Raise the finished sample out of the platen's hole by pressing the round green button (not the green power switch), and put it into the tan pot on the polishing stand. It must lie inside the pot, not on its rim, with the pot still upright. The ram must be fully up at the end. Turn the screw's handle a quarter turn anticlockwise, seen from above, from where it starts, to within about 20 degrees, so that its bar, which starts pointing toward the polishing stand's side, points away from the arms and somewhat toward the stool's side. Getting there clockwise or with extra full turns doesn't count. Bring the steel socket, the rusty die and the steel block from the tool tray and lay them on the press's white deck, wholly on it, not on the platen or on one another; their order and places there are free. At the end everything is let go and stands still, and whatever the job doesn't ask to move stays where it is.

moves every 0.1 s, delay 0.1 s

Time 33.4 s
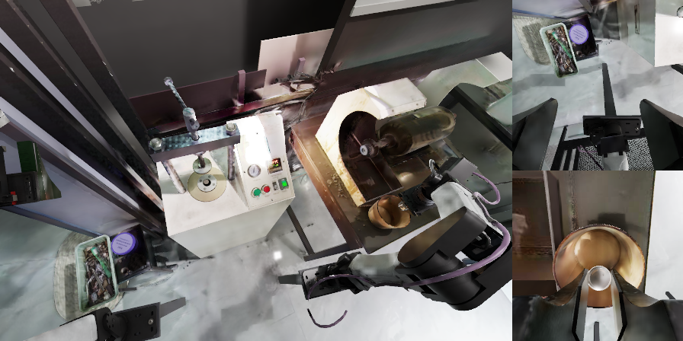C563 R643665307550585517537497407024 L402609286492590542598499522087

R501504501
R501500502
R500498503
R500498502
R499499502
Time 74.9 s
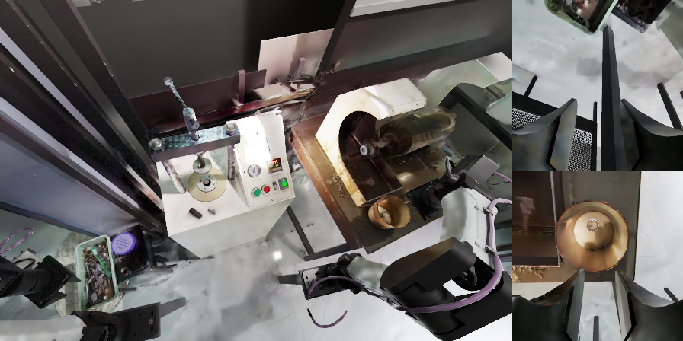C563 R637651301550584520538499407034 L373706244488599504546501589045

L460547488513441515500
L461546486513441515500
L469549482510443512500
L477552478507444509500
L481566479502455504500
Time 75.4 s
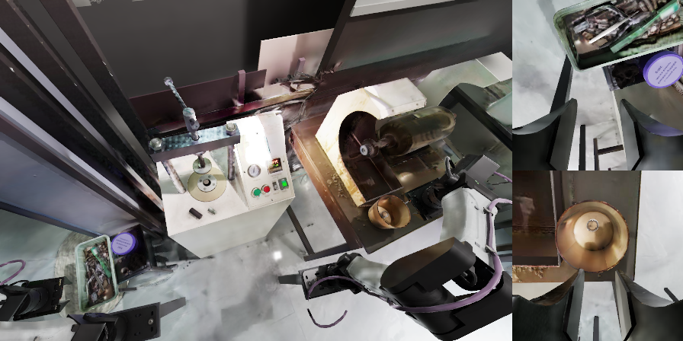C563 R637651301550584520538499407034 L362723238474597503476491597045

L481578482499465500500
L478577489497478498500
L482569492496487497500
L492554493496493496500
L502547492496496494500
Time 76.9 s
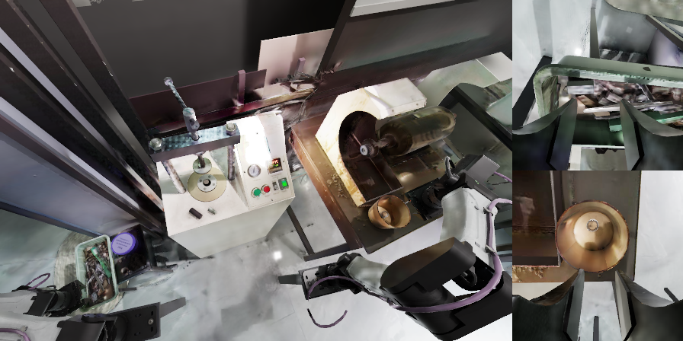C563 R637651301550584520538499407034 L352766235482598494443495582045

L520519490496499494500
L519517490496499495500
L520516490496499495500
L521515490496499494500
L521515490496499495500
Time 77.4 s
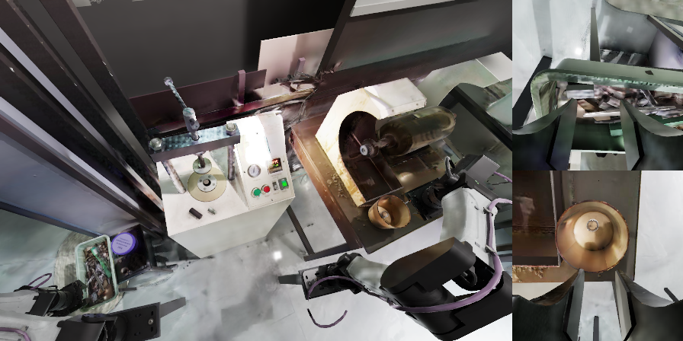C563 R637651301550584520538499407034 L352768235483598493443495582045

L520514490496499495500
L520514490496499495500
L517512492497499495500
L510506494498499497500
L502501497
hold
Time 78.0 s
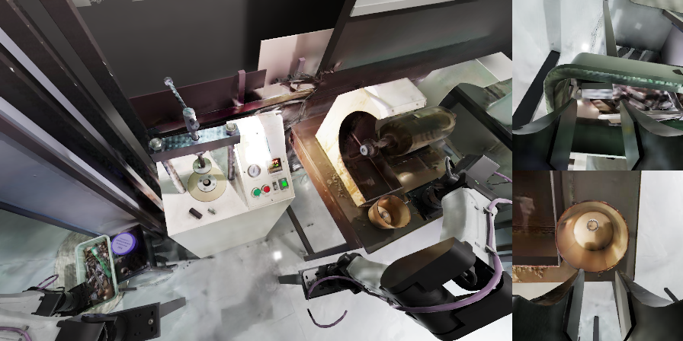C563 R637651301550584520538499407034 L357772232487599490442501581045

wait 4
L500501500
hold
L499504500
L500506500
L502508500
L505509499
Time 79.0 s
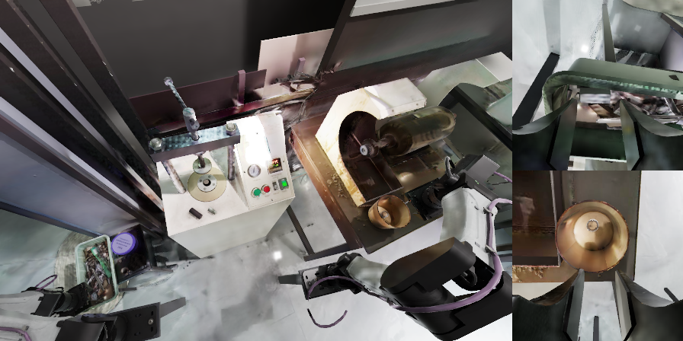C563 R637651301550584520538499407034 L356772232487599490441500581045

L506508499
L504507499
L502505500
L502503500
L502502500
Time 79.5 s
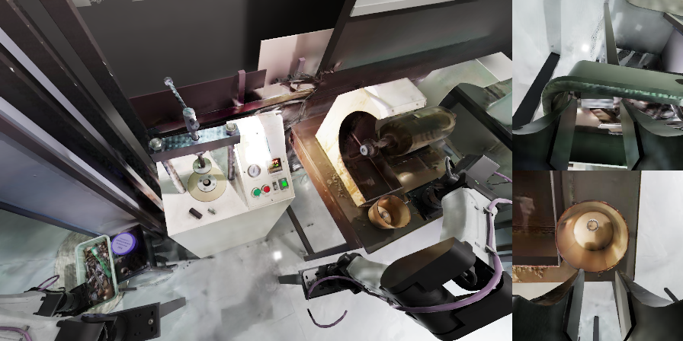C563 R637651301550584520538499407034 L357774232487599490441501581045

L503502500
L503502500
L503502500
L502502500
hold
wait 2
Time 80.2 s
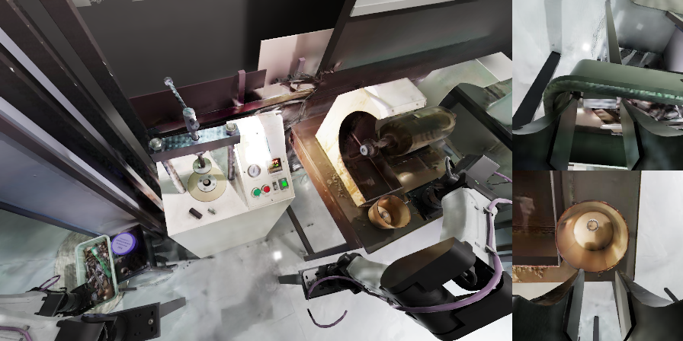C563 R637651301550584520538499407034 L358775232488599490441501581045

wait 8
L499500501500500500460
L499500501500500500460
L499500501500500500469
L499500501500500500469
L500500501500500500469
hold
hold
hold
hold
L494495501500500502490
L489491502
L487486502501500504490
L485481502501500504490
L485475502501500504490
L484470503501500505490
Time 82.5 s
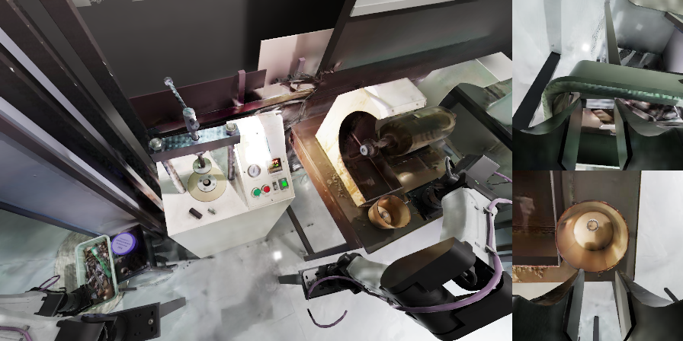C563 R637651301550584520538499407034 L357774232488599490441501581032

L485465503501500505490
L487463503501500505490
L489458503501502504490
L490454503501504504490
L498448507500518502490
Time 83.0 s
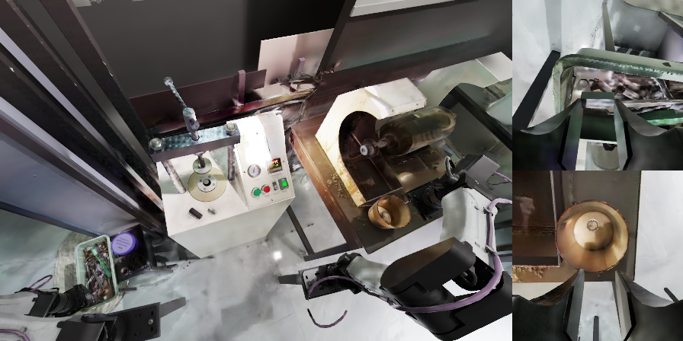C563 R637651301550584520538499407034 L356766232486599490441500581032

L507444510499531499490
L518439513498544495490
L525437516498553492490
L530435515498558490490
L532435513497560489490
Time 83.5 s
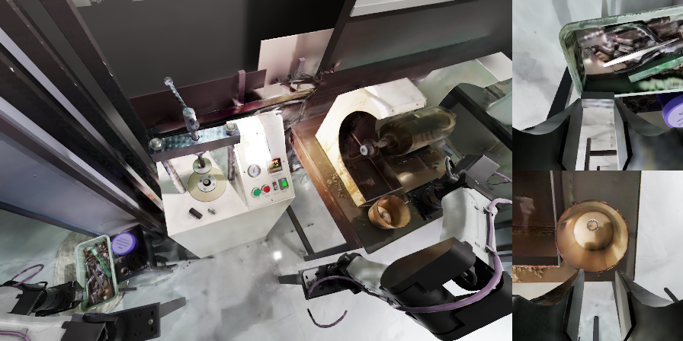C563 R637651301550584520538499407034 L360744236484599494477502597032

L537435511497560488490
L541436510496561487490
L546438510496561487490
L548439509495561487490
L553442508495560488490
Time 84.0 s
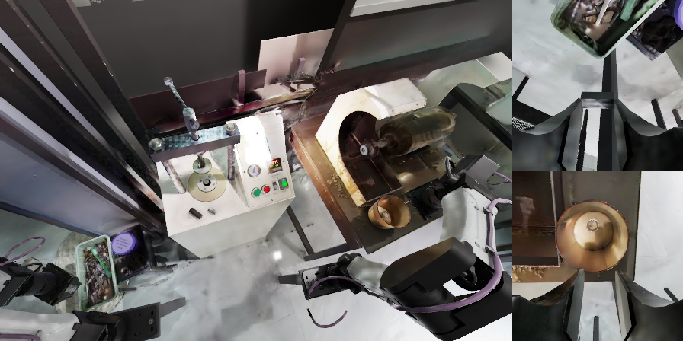C563 R637651301550584520538499407034 L368720244489599500548505588032

L556444507495560489490
L561447507494559490490
L563450506494559490490
L566454506494559492490
L568457503494557493490
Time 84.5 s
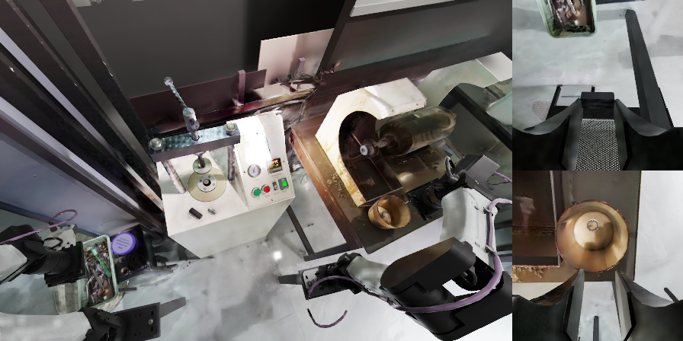C563 R637651301550584520538499407034 L385699253493600502595506530032

L569459501493557493490
L567460500492555494490
L564461498492554495490
L561459500493554496490
L556457507495553498490
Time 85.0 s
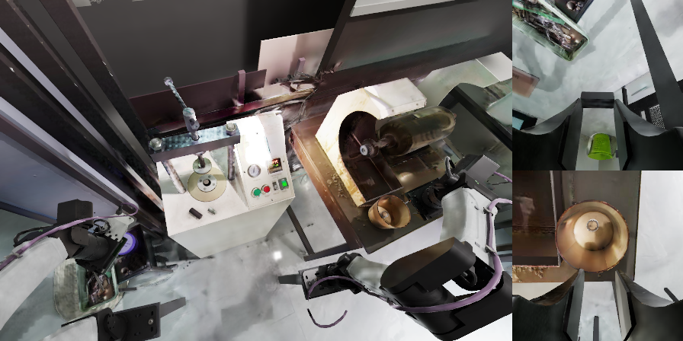C563 R637651301550584520538499407034 L410684260497600502589504455032

L554457511496553498490
L552464514495553499490
L549471517495553499490
L547481524495553500490
L545489529495554501490
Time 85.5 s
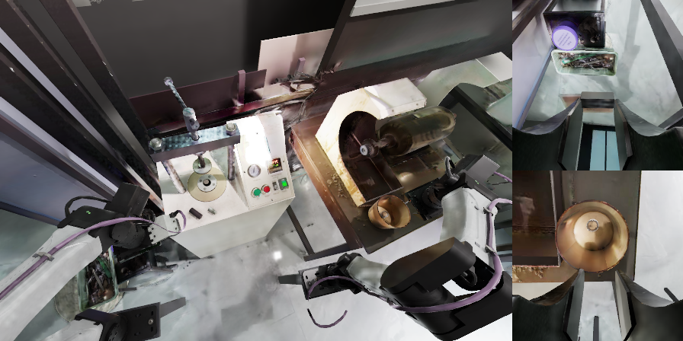C563 R637651301550584520538499407034 L432671271498600504538504408032

L545494535495555501490
L545496540496556500490
L540498537497552500490
L535499532498548500490
L525508520498537499490
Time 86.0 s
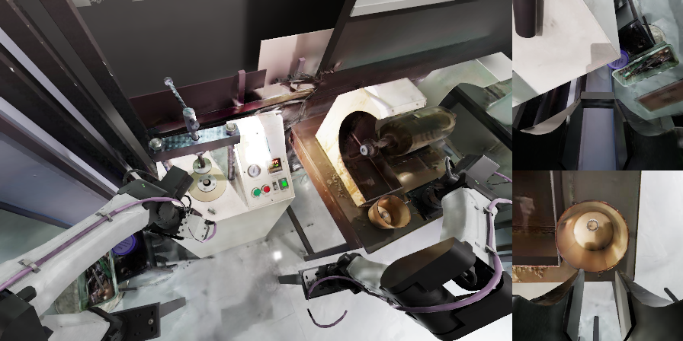C563 R637651301550584520538499407034 L449671287498600501475501403032

L519516513498528499490
L511521506498518499490
L509522504500512498490
L507519500500507498490
L505518496500505498490
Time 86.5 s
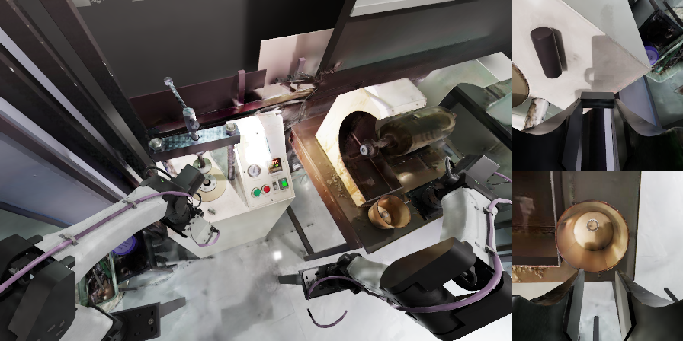C563 R637651301550584520538499407034 L454678293498600500450499413032

L504514495499504499490
L504511494499504499490
L503507494499503499490
L502505493498503499490
L502504492498503499490
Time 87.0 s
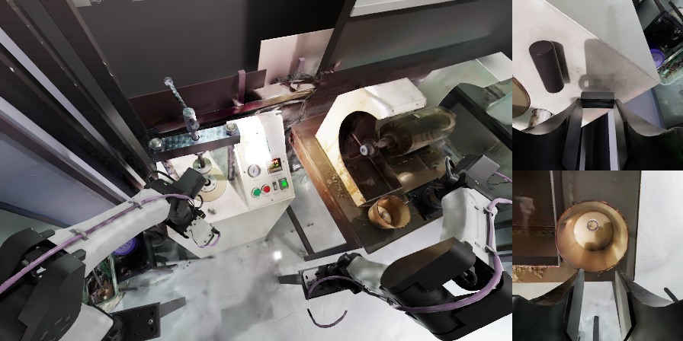C563 R637651301550584520538499407034 L454682294498600501449500414032

L502503492498503499490
L501503492498503499490
L501502493498502500490
L502500496
L502499498
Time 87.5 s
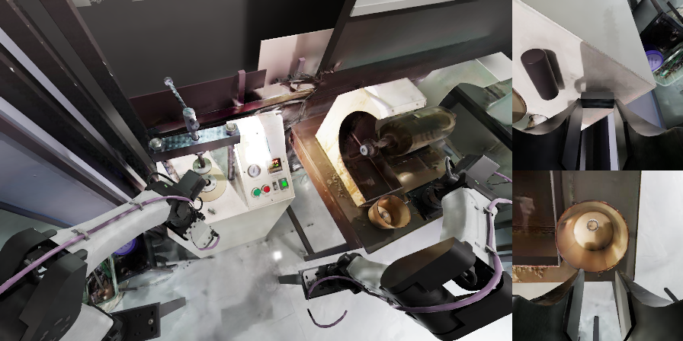C563 R637651301550584520538499407034 L454683292499600500448499415032

L500499498
hold
L499499499
L499498500
L499498500
L499498500
L499498500
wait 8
L500499500500500500514
L500499499499500500512
L500499499499500500511
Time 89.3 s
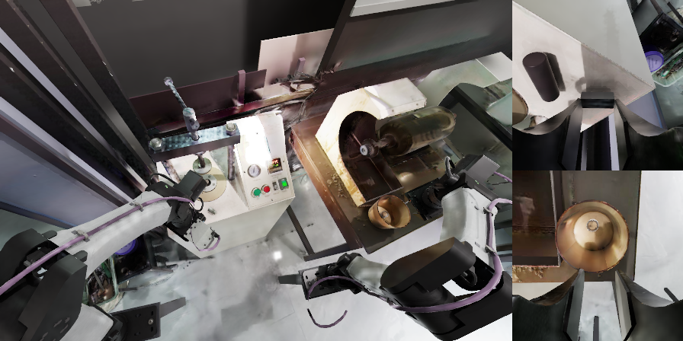C563 R637651301550584520538499407034 L455683292499600500447499415038

L500500500
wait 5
L501499501
L501499502
L501499502
L501499502
hold
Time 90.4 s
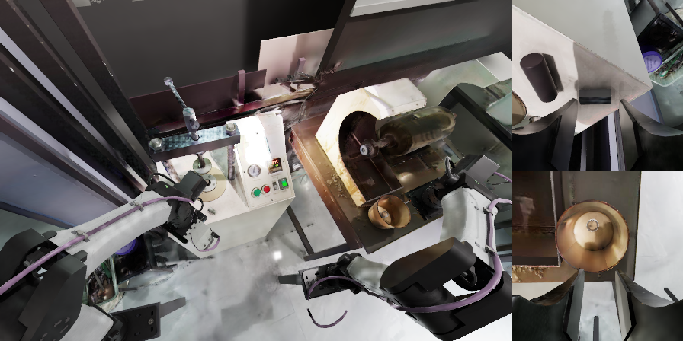C563 R637651301550584520538499407034 L455682291499600499447498415043

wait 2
L501497501502500499500
L501493501503500499500
L501486501505500497500
L501479502507500496500
L498473498509499495500
L495471494509498495500
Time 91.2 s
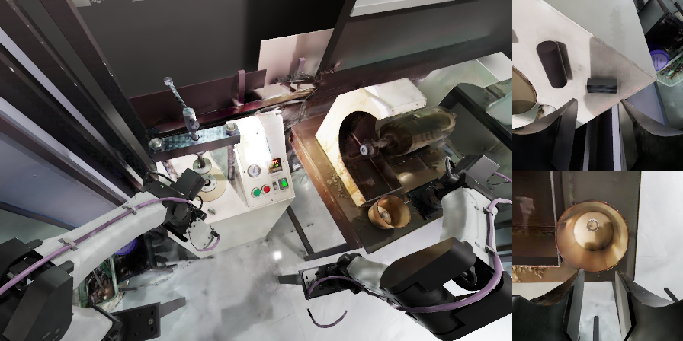C563 R637651301550584520538499407034 L456678293502600505447505416043

L480477473504488498500
L467484455498479500500
L452489436492470502500
L443490428488465503500
L443490428488464503500
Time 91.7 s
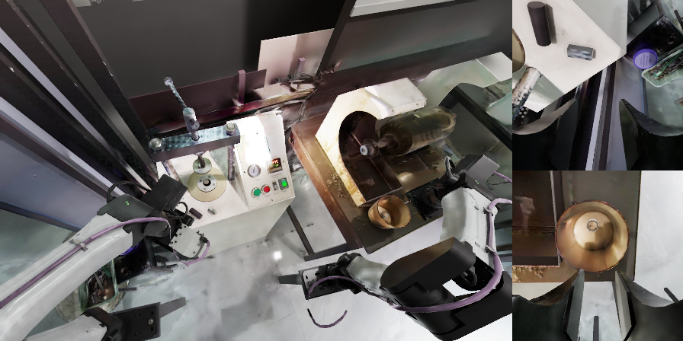C563 R637651301550584520538499407034 L448666283505599512462513409043

L446492430488465503500
L460497442489472503500
L471502453489479503500
L484506469491487503500
L490508479493491502500
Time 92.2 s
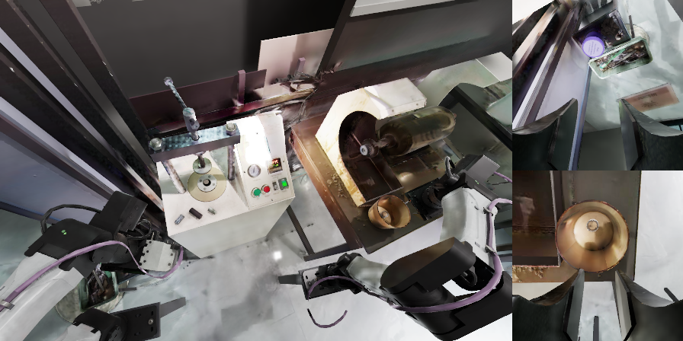C563 R637651301550584520538499407034 L433660264501600505494505400043

L494508486495494501500
L495508489496495501500
L496508490497496501500
L496508491497497501500
L497506493498497501500
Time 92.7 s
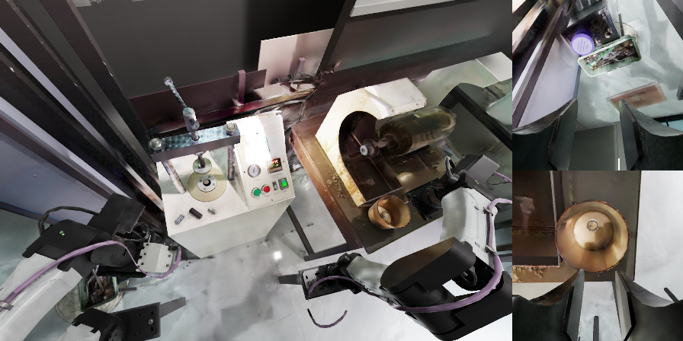C563 R637651301550584520538499407034 L431661261500600501499501400043

L498503497
hold
hold
hold
hold
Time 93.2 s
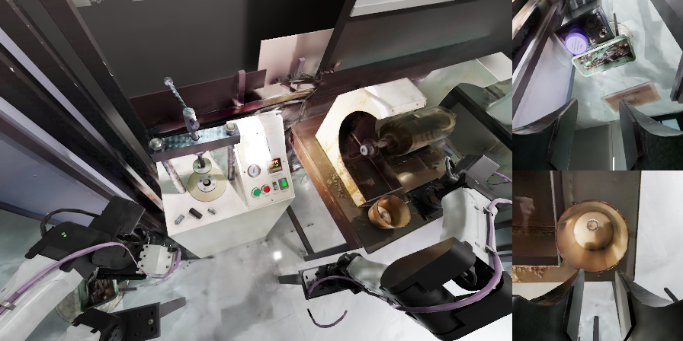C563 R637651301550584520538499407034 L431662260500600500501500400043

hold
hold
hold
hold
hold
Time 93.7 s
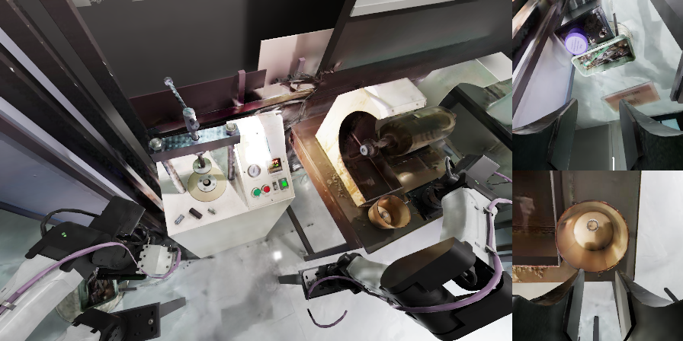C563 R637651301550584520538499407034 L431662260500600500501500400043

hold
hold
hold
hold
hold
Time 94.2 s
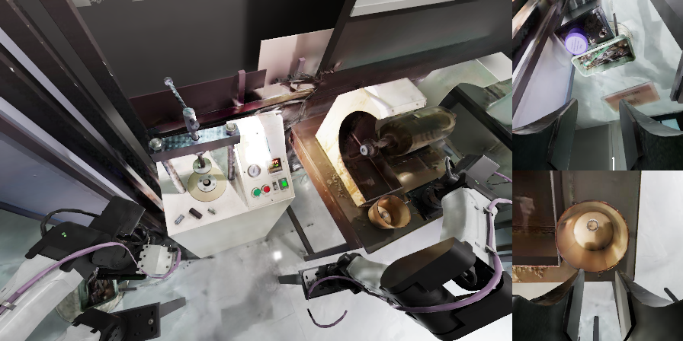C563 R637651301550584520538499407034 L431662260500600500501500400043

done
